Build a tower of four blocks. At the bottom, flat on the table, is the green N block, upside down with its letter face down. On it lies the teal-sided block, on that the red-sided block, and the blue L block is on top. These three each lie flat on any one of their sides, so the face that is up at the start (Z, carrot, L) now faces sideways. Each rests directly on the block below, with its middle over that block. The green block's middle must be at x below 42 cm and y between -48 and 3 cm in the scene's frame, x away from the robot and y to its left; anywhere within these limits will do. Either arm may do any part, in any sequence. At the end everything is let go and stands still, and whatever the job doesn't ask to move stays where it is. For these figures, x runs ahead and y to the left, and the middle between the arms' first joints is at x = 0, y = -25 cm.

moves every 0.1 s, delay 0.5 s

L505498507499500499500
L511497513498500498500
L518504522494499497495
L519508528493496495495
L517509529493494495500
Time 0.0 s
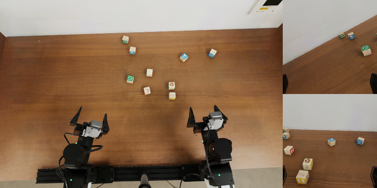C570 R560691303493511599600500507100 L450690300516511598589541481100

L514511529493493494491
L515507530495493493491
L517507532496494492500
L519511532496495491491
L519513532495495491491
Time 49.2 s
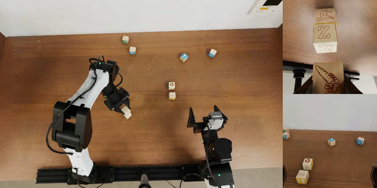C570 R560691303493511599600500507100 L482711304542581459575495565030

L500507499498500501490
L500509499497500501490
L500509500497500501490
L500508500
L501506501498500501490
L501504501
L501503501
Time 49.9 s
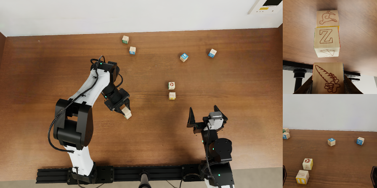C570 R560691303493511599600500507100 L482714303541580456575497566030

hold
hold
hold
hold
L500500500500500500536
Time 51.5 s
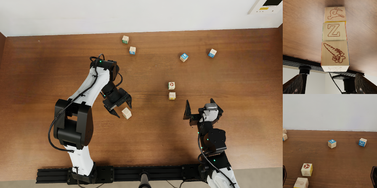C570 R558694312496516599600499504100 L479709302537581455578500563065

R493494545503511504495 L463487484515509510500
R493497545502511504494 L464488486516509510500
R493498545503512505494 L464490487516510510500
R492498545503511505500 L466492487515509509500
R492500544503512505494 L467493488516509510500
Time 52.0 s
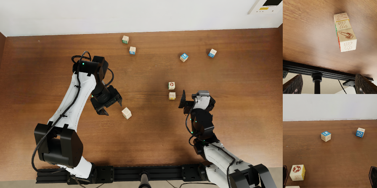C570 R556701325508525597600499492094 L469697302529592473583490555065

R492502545502513505495 L468495488517510510500
R492504543502513505500 L470496488516509510500
R493505543501514505494 L471496488516509510500
R493506544501516505494 L472498489516510510500
R493504542502515505500 L474499489514509510500
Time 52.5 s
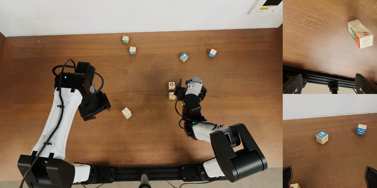C570 R555707340519530593598499480085 L457691297520597489589487545065

R493504543502517506495 L474499489515510511500
R494504543501519506495 L475500489517510512500
R494498536503516505500 L479501490514508510500
R495495533505517506495 L480501490513509510500
R496495530504517505495 L481503493513509510500
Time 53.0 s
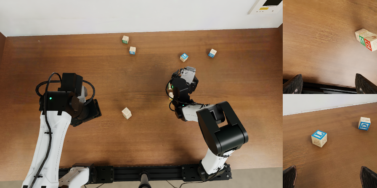C570 R553716355533537587594498466076 L449688294512599509593485533065

R495495529504516505500 L483504492512508510500
R495494526505516505500 L485504492512508510500
R495492524505515505500 L486505493512507509500
R494491523506514504500 L487505493510506509500
R494490521506512504500 L489505494509506508500
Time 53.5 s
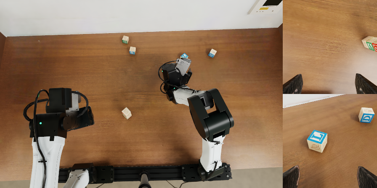C570 R552722366547545576586495449068 L442687292506595529597487521065

R494490518507509503500 L491506496506505506500
R495490517507509503500 L492506496506504506500
R495492516505509502500 L494506496507505505500
R495492518504510502500 L494506496509505505500
R495491517506509502500 L495505496507505504500
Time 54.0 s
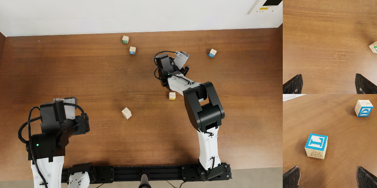C570 R553725372558551564576493436067 L437686290501589545599493511065

R495490515508506502500 L497506497504504503500
R496490511508504501500 L498506498502503502500
R496490509506503500500 L499506499
R496491509505503500500 L499506499
R496491510505502500500 L498506499
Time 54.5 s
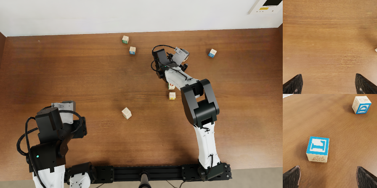C570 R553726375563554556570492429067 L435686290499584554600498506065

R496492508504501500500 L498506499
R497495504 L499505498
R498497503 L499502499
R499499501
hold
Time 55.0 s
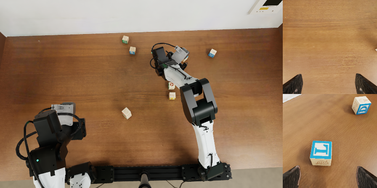C570 R552725377564553556567496426067 L434686289499583556600499503065

hold
hold
hold
R504508506500501500500
R508515510
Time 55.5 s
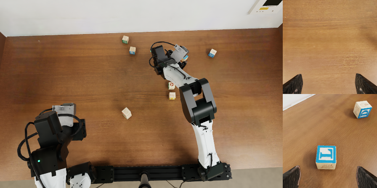C570 R552723378565551556567498425067 L434688289499583556600500502065

R509517510
R511516508499501499500
R514510509
R515507509
R514507507
R512507506
R509506504
